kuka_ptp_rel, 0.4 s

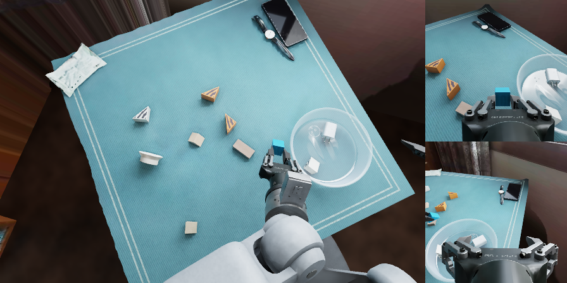R joints -121 74 70 136 21 -33 -38, 299 -325 184, 78 24 -58, 27 -96 -4, 102. L joints 26 -50 58 -121 -80 24 -55, 385 -50 88, 57 -42 -71, -59 -81 0, 28. Camera 328 161 764, 21 -10 -97, -41 -91 1

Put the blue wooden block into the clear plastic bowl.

L: PTP_REL {A1 -3.03, A2 -12.73, A3 3.06, A4 9.46, A5 4.16, A6 2.95, A7 7.21}
L: GRIP(17.3)
